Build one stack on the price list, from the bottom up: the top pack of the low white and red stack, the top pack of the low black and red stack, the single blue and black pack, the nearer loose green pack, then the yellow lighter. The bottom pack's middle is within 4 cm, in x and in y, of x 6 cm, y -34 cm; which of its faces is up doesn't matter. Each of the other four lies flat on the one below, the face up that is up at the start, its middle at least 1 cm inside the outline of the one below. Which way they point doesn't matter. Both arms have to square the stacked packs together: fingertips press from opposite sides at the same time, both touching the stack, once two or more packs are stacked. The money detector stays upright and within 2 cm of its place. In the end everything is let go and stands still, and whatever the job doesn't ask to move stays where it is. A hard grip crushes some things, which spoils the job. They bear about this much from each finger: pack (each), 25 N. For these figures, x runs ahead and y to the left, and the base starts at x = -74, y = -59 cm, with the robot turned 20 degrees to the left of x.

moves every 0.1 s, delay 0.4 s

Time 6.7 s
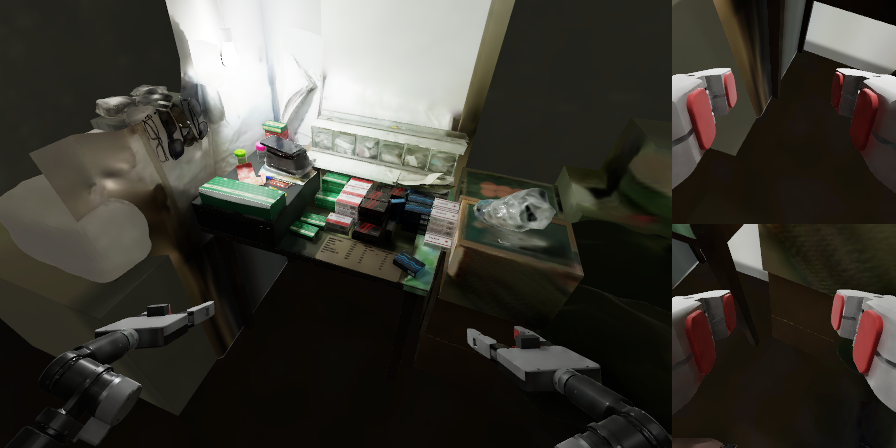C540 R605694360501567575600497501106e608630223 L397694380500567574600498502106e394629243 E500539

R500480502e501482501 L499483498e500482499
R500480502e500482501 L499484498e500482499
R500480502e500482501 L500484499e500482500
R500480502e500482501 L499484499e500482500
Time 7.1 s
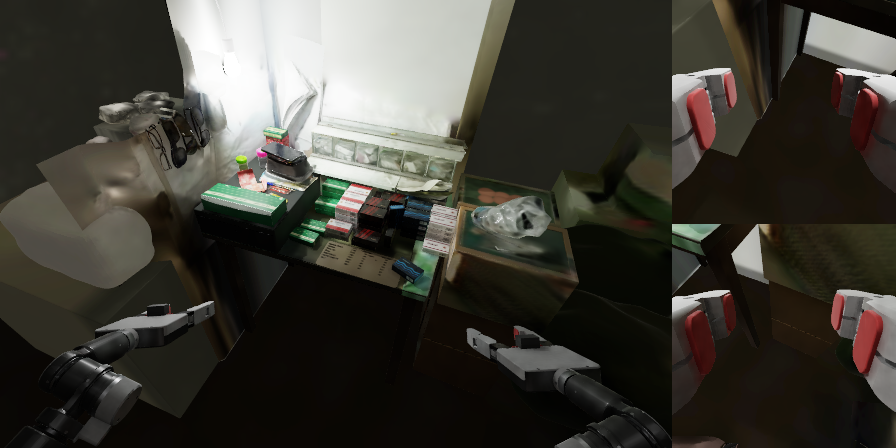C540 R605687366501567575600497501106e608624229 L397687385500567574600498502106e394622248 E500539

R500479502e501482501 L499484498e500482499
R500479502e501482501 L499484498e500482499
R500480502e500482501 L499484498e500482499
R500480502e500482501 L499483499e501482499
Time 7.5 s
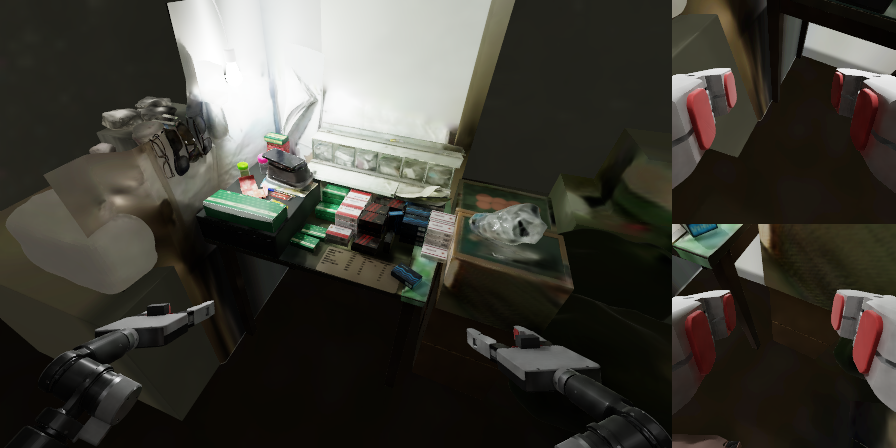C540 R608688368502567575600497500106e610625231 L400688389500567574600498502106e396623252 E500539

R500480502e500482501 L499483499e501482500
R500480502e500481501 L500484499e500482499
R500479502e501481501 L500484498e500482499
R500479502e501482501 L499484498e500482499
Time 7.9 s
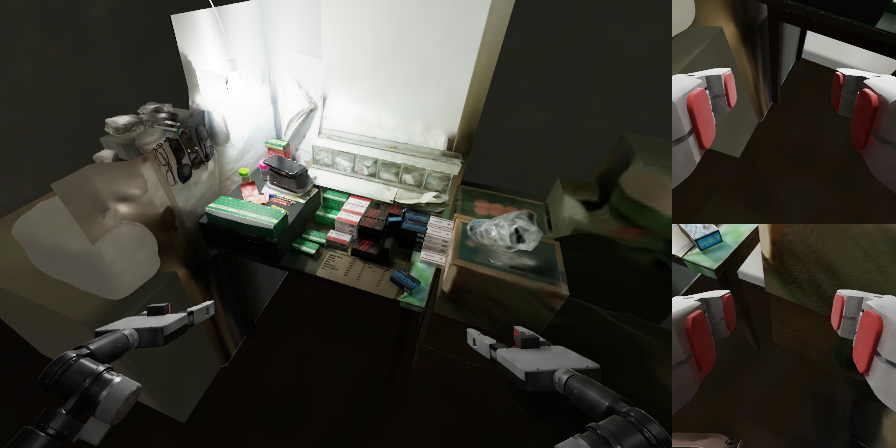C540 R605685365500567575600497502106e610621228 L397685382499567574600498504106e396620245 E500539

R500480502e500482501 L499484498e500482499
R500483502e500484501 L499486499e500484499
R500489502e500491501 L499493499e500491500
R500494502e501497501 L500499498e500497499
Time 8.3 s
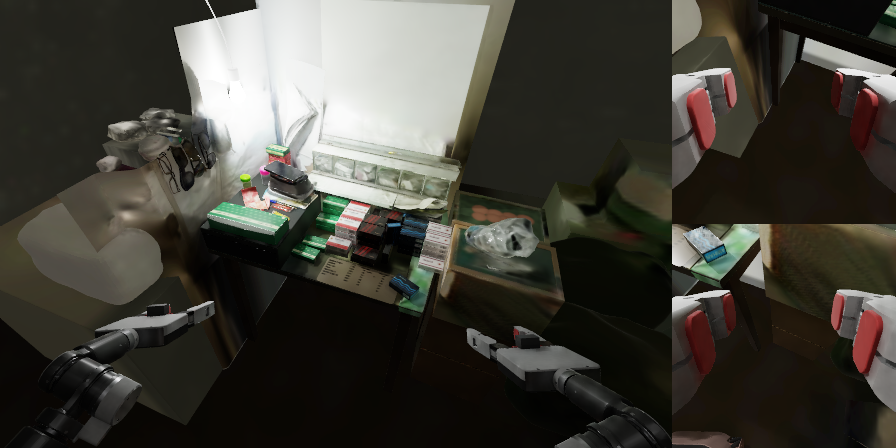C540 R604690364501567575600497501106e607627227 L397690384500567574600498502106e393625247 E500539

R500497502e501500501 L500501498e500500499
R501498502e500500501 L499501499e500500499
R500498502e500500501 L499501499e501500500
R499497502 L499502498
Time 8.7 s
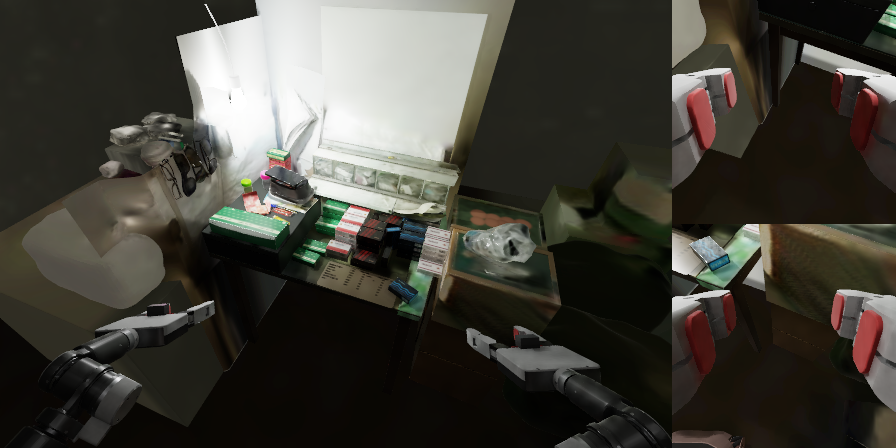C540 R606692364501567575600497501106e609628227 L398691383500567574600498502106e395626247 E500539

R500498502
R501499501
R500499500
L501500499e501499501
L505501498498499498500e501499504
L511502496495498495500e501498509
L517501494493497493500e501497512
L522501490492496493500e501496514
L527501486490497492500e501495516
L531501481488498491500e501494519
L535498476487498492500e502492521
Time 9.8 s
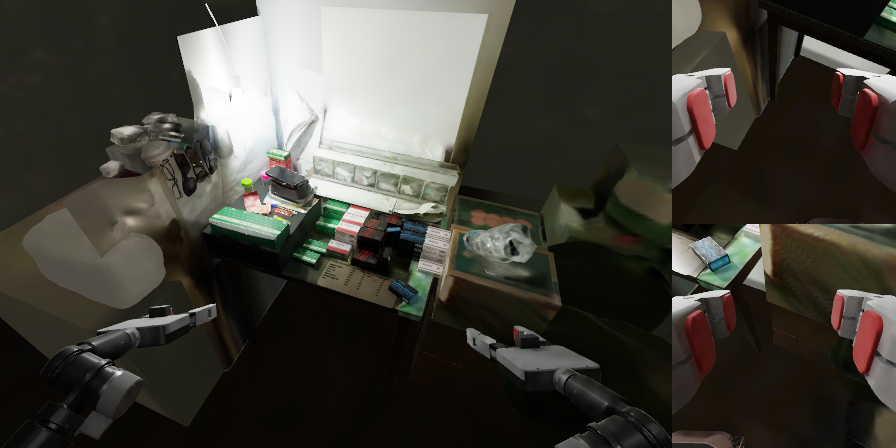C540 R606692364501567575600497501106e609628227 L401694381501571570600493505106e395626249 E500539

L536495470485499493500e502491522
L535493464484500494500e503490523
L532489460484500496500e503489523
L527487456484501498500e502488522
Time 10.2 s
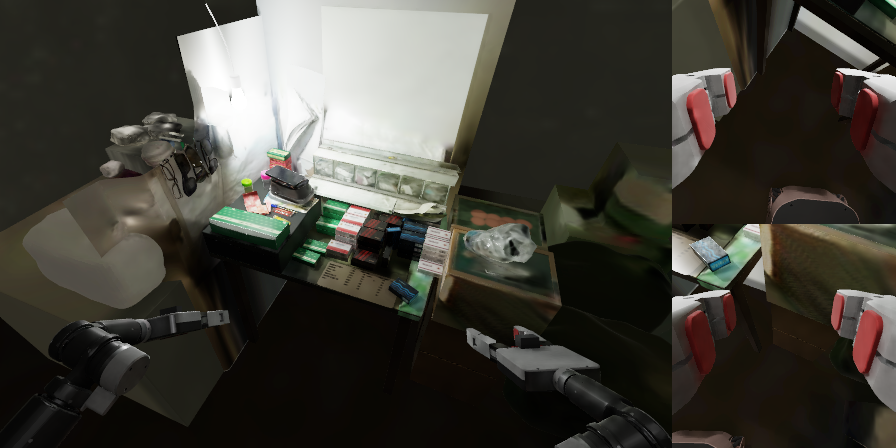C540 R606692364501567575600497501106e609628227 L412695373507582557598483512106e396624256 E500539

L520485454485503500500e502488521
L513483453486504503500e502487520
L505482455487504505500e503487519
L498481459488504506500e503487518
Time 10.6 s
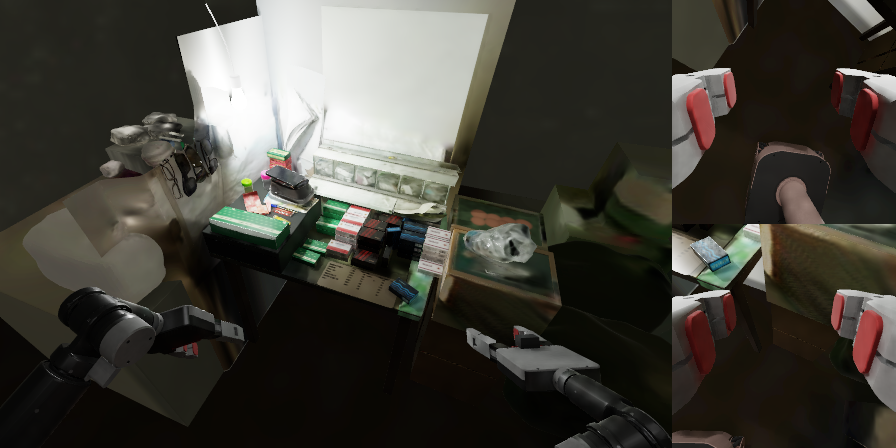C540 R606692364501567575600497501106e609628227 L426693356513593535596479518106e397620266 E500539

L493481464490504506500e502488516
L489482470492504506500e502489513
L488485477494503506500e502491510
L490488484496502505500e501493508
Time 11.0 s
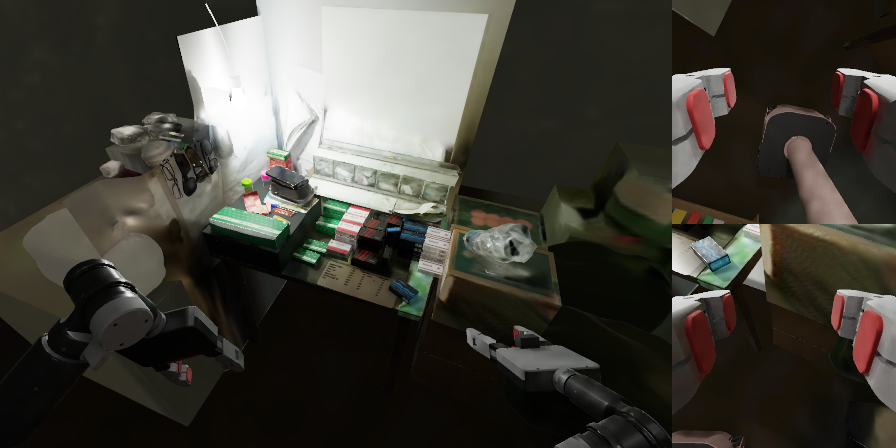C540 R606692364501567575600497501106e609628227 L429687336510599514598488517106e398615274 E500539

L495492491498501503500e501495505
L499497497e501498502
hold
hold
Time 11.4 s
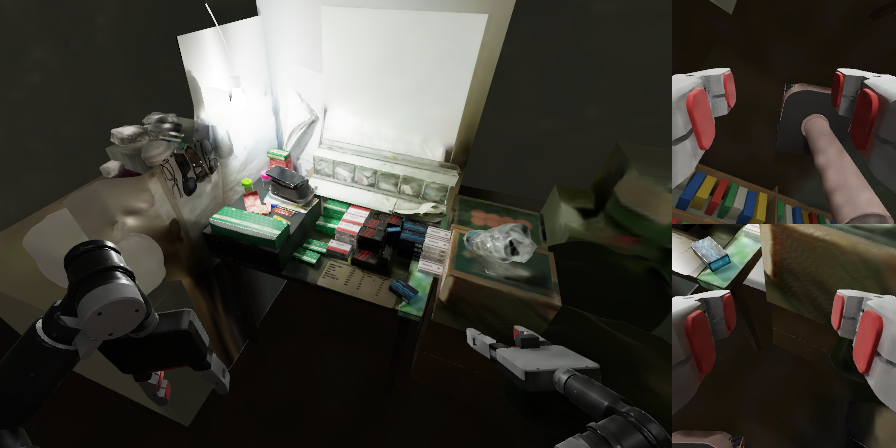C540 R606692364501567575600497501106e609628227 L425680324501600502599498513106e399611278 E500539

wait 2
R496499500499500501500e500500501
R484499499498500504500e499500505
R467497497497499507500e497501508
R451495492494498510500e494501511
R437492487492496513500e492501515
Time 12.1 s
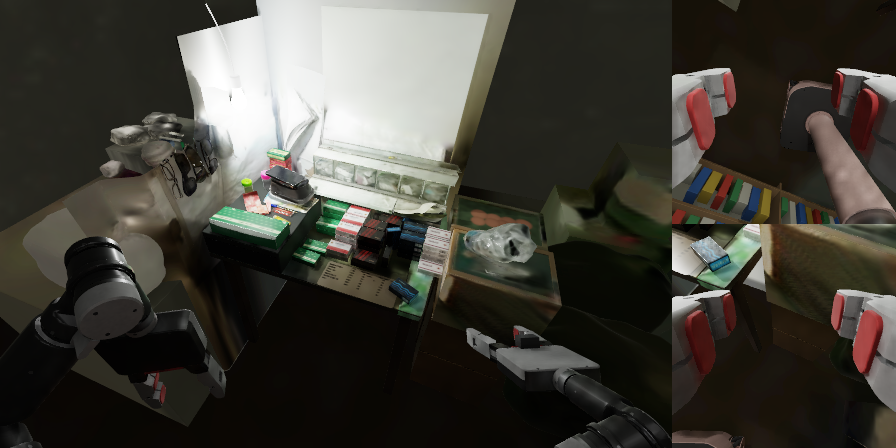C540 R606692364501567574600497501106e609628227 L424679322499600501599500513106e399610279 E500539

R426487481491494514500e492501517
R419484472490492514500e491500519
R416481464489489513500e490499520
R420479455488487511500e489499521
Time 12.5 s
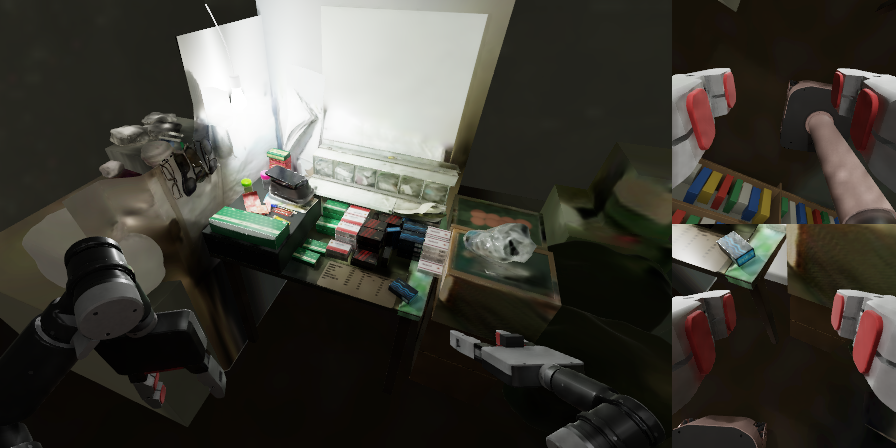C540 R590691361492572569600509503106e607628231 L424679322499600501599500513106e399610279 E500539

R427476450489486508500e489498521
R438476448490485506500e490497519
R451478450492486504500e491497516
R464481456494488503500e493497512
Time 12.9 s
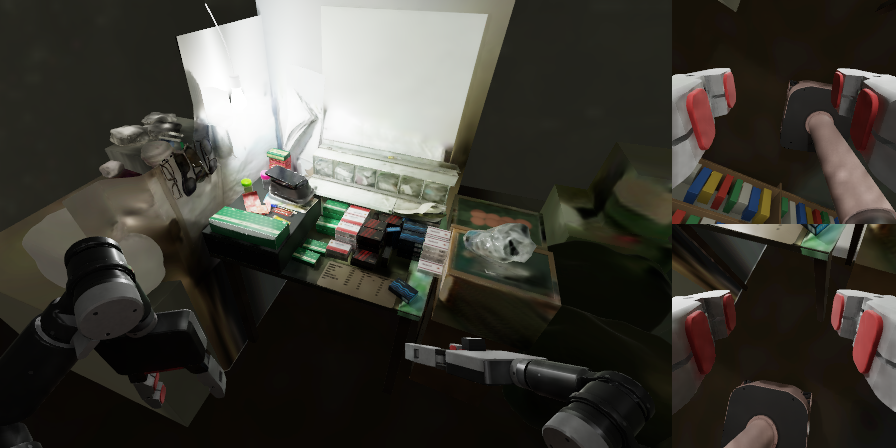C540 R556685347469578554595529512106e603629239 L424679322499600501599500513106e399610279 E500539

R476486466496490502500e494498509
R487492481498494501500e496498506
R495497493e498499504
R499499498
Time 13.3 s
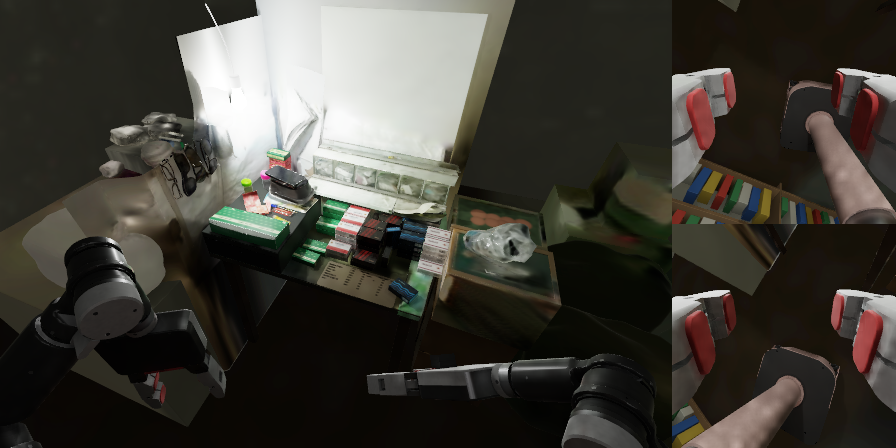C540 R532676325453582534588539526106e599628246 L424679322499600501599500513106e399610279 E500539

hold
hold
hold
Re503499504
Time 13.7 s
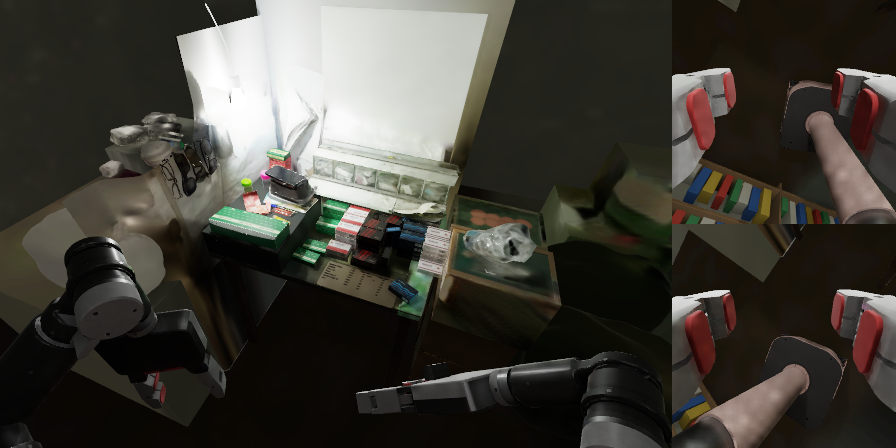C540 R527673318450582528585542531106e598628247 L424679322499600501599500513106e399610279 E500539

hold
E560574
E560574
E525532
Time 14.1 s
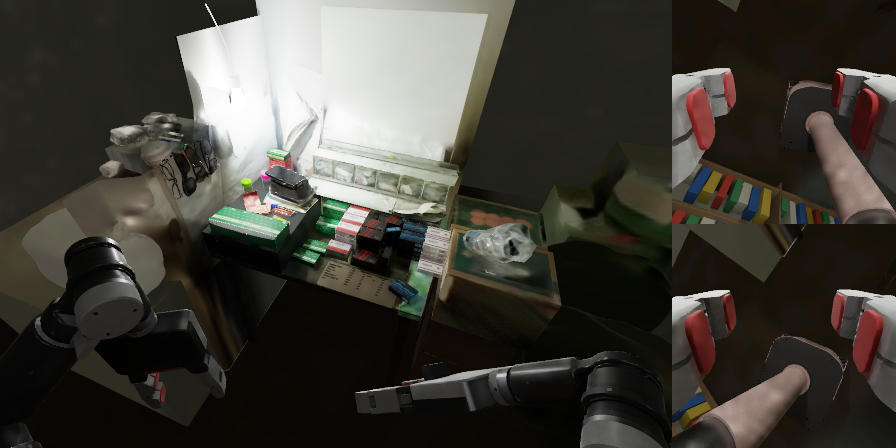C540 R527673318450582528585542532106e597628247 L424679322499600501599500513106e399610279 E501541

hold
hold
hold
B505501496
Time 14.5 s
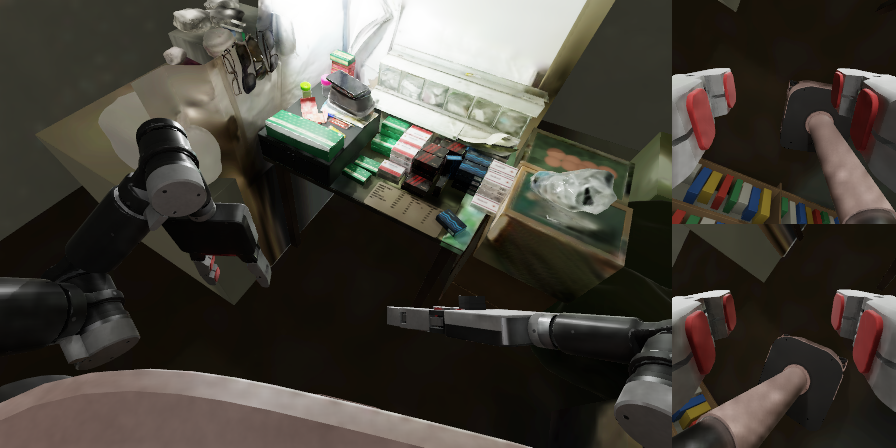C555 R542668310456582538590542514106e597622226 L443674335500600501600500492106e409605298 E512554

B510502493
B514503489
B517504488
B518505487
B518505487
B519505487
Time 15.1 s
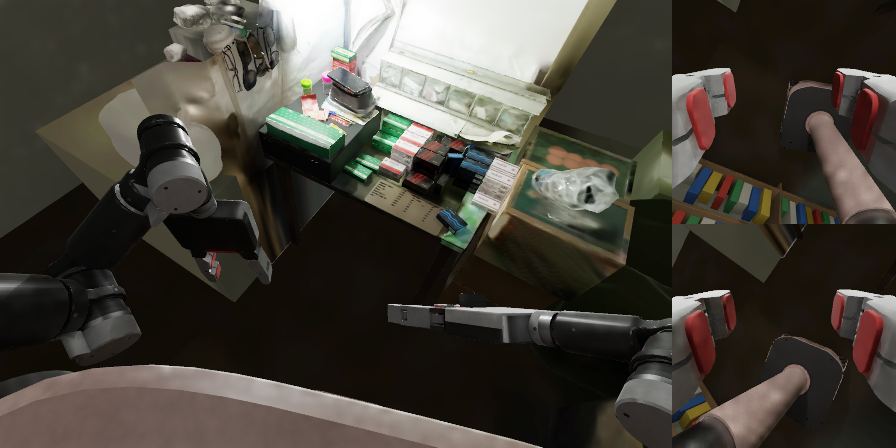C555 R543667310457582538590542513106e597622226 L443673335500600501600500492106e409605299 E512554

B519505486
B519504486
B519504486
B519505486
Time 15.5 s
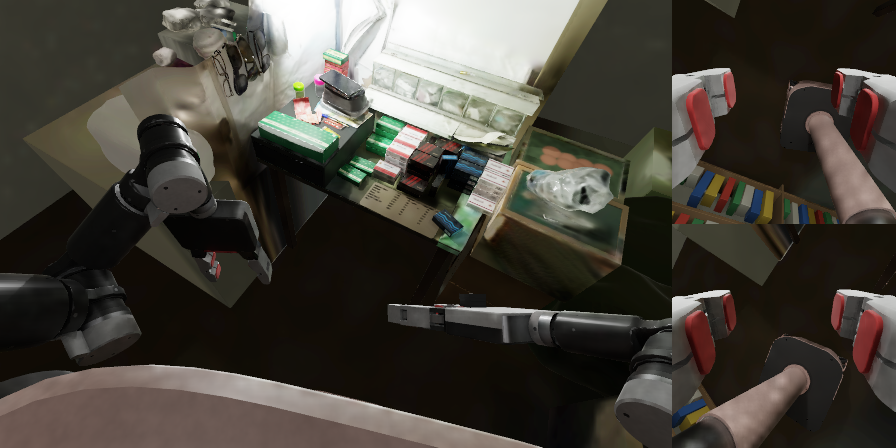C555 R544666311457582538590542513106e598621226 L444672336500600501600500491106e410603300 E512554

B518505486
B518505486
B518505487
B518505487
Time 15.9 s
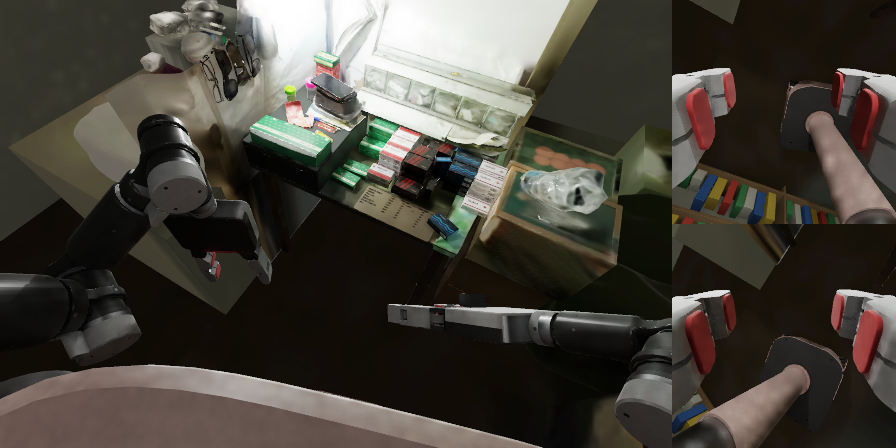C555 R545669311457582538590542512106e598623226 L446675337500600501600500491106e411606301 E512554

B519505487
B519505486
B519505486
B519505486
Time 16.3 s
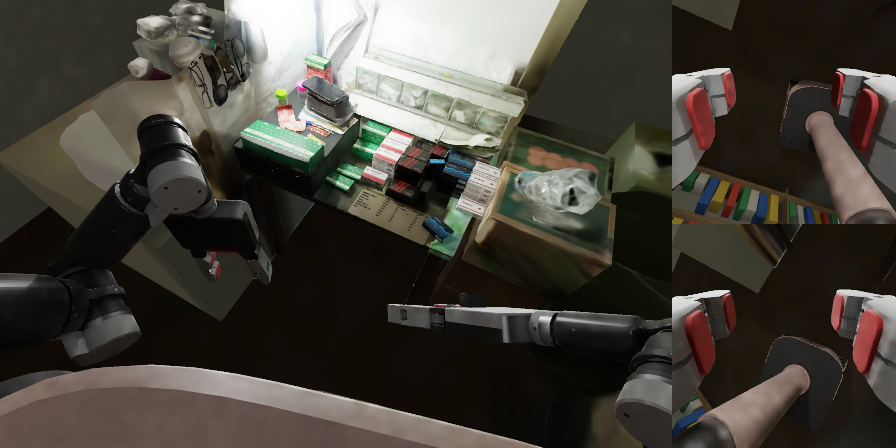C555 R544668311456582538590542514106e599622228 L445674336500600501600500492106e411605300 E512554

B518505486
B518505486
B518504486
B518504486
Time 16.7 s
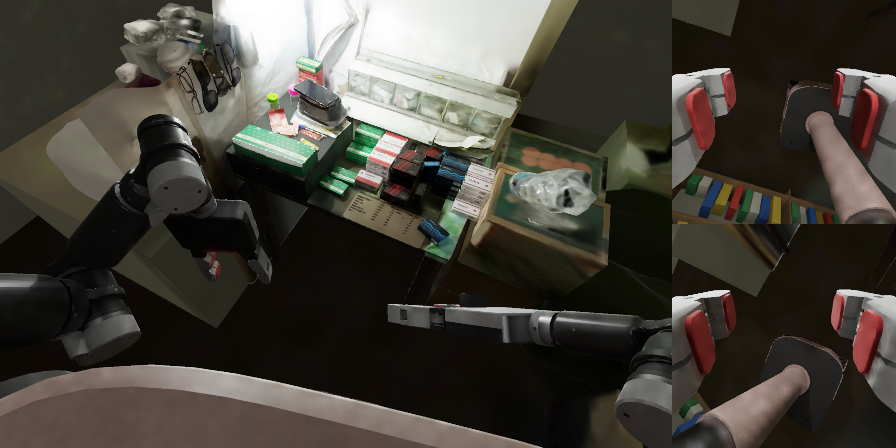C555 R542669309457582539590542512106e595623224 L443675335500600501600500491106e408606299 E512554

B519504487
B519505487
B519505487
B519505486
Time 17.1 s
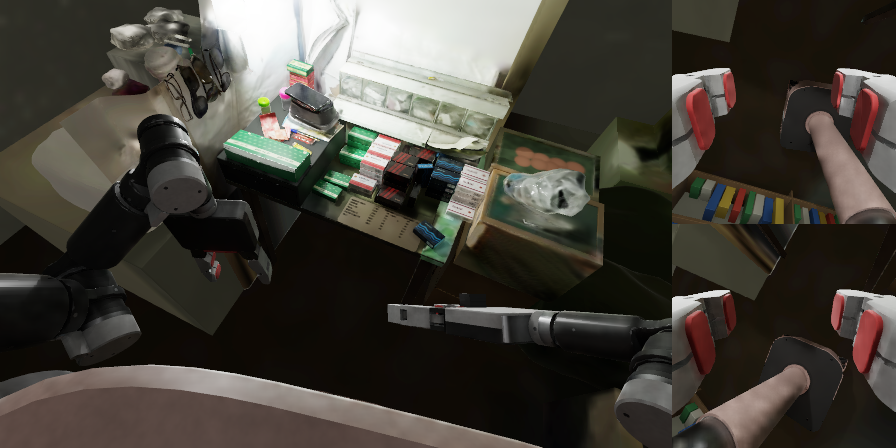C555 R545667311457582538590542513106e599621227 L446673336500600501600500492106e412604300 E512554

B518505486
B518505486
B518505486
B518505486
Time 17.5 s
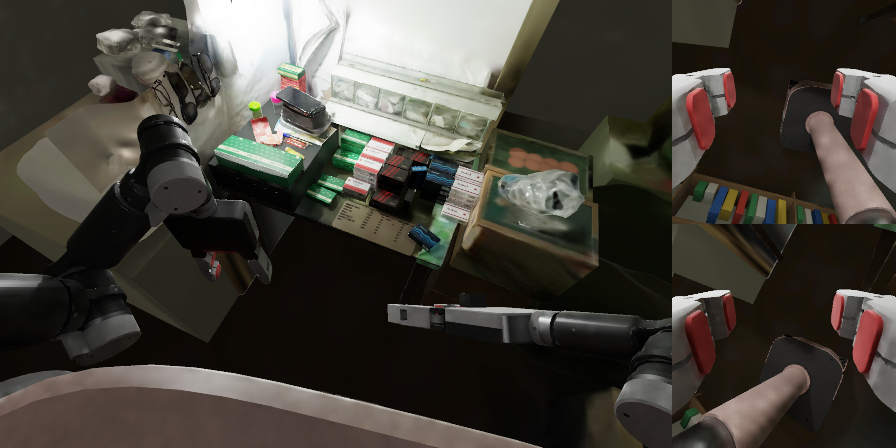C555 R537667311456582538590542514106e592622227 L438673336500600501600500492106e404604299 E512554

B518505486
B519505486
B519505487
B519505487
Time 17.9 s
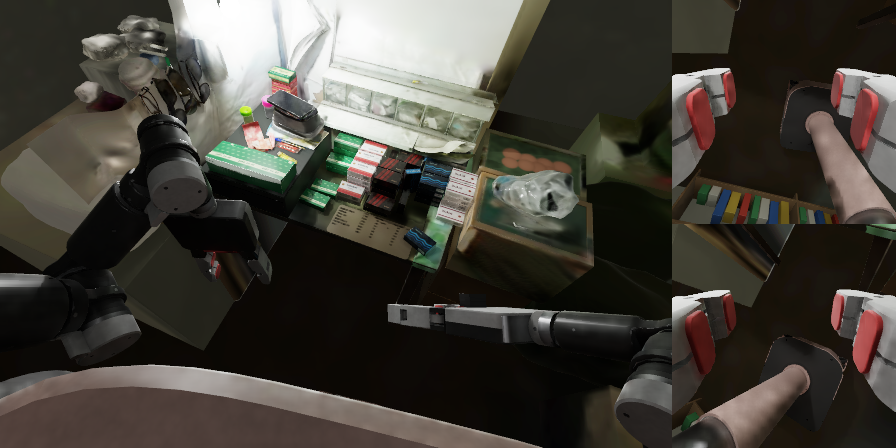C555 R544670312457582538590542513106e598624228 L445675338500600501600500491106e411607302 E512554

B519505487
B518505486
B518505486
B518505486
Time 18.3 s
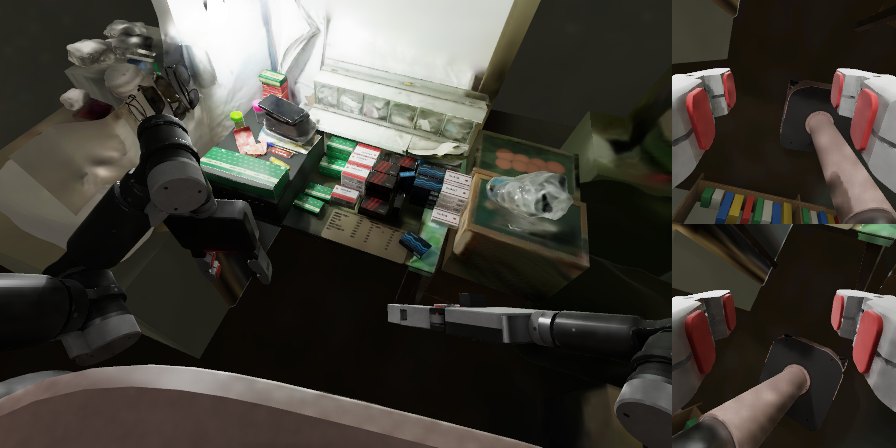C554 R542667315456582538590542514106e597622232 L443673340500600501600500493106e409605303 E512554

B518505486
B518505486
B518505486
B518505486
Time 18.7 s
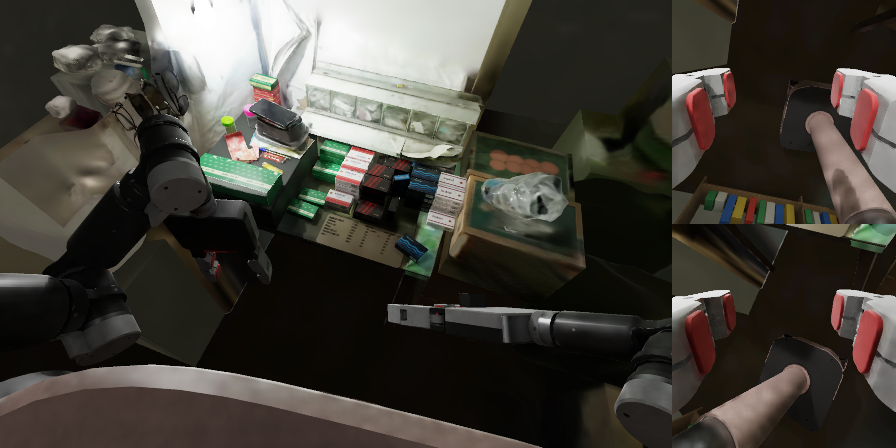C555 R545668311457582538590542513106e599622228 L445674336500600501600500492106e412605300 E512554

B518504487
B519504487
B519504487
B519504486
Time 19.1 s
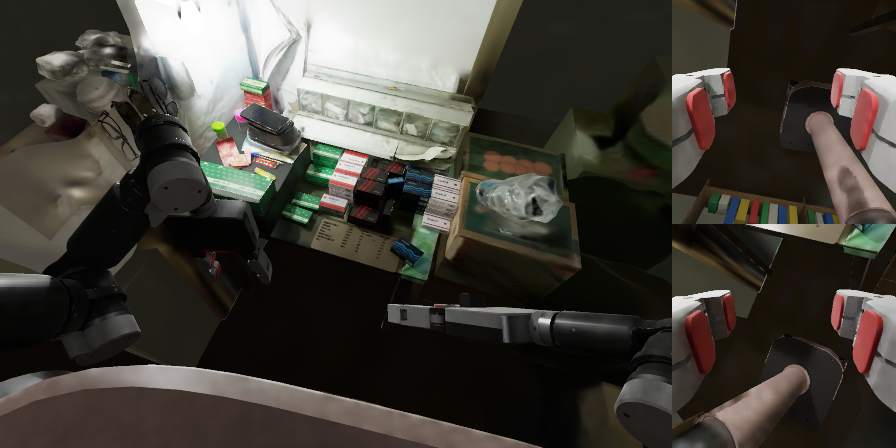C554 R541666314457582538590542513106e595621230 L442672340500600501600500491106e407603304 E512554

B519504486
B519503486
B519503486
B519503486
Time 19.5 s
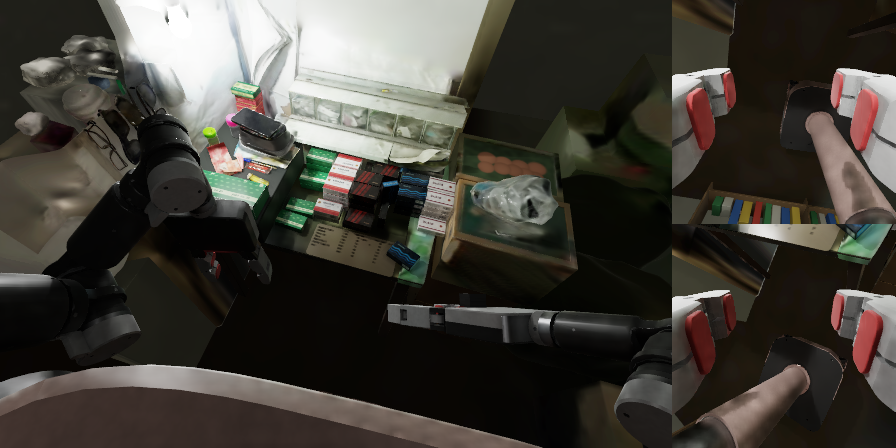C555 R541667311457582538590542513106e595622227 L442673337500600501600500492106e408605300 E512554

B519503486
B519503486
B518503486
B518503487
